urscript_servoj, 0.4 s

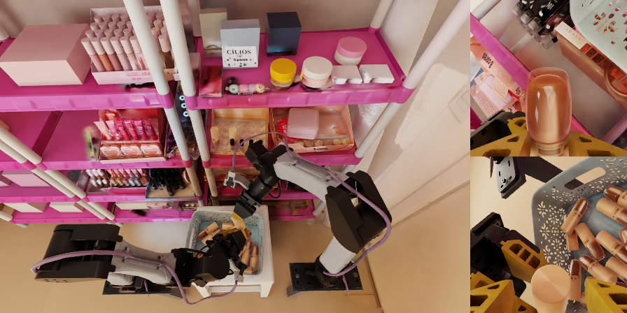R joints 34 97 66 -59 -50 -31, 172 -23 12, -43 63 -65, 73 -18 -66, 45. L joints -90 85 20 33 -47 106, 119 -24 -23, 73 -59 -36, 19 67 -71, 23. Camera -101 -27 742, 55 1 -84, -1 -100 -2
servoj([0.5893, 1.6941, 1.1442, -1.0228, -0.8706, -0.5357]) # right
rq_move(133) # right
servoj([-1.5766, 1.4838, 0.3476, 0.5786, -0.8192, 1.8462]) # left
rq_move(193) # left

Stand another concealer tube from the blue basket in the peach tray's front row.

servoj([0.6247, 1.7103, 1.1088, -0.9486, -0.8752, -0.4664]) # right
rq_move(157) # right
servoj([-1.5766, 1.4838, 0.3477, 0.5786, -0.8182, 1.8462]) # left
rq_move(222) # left
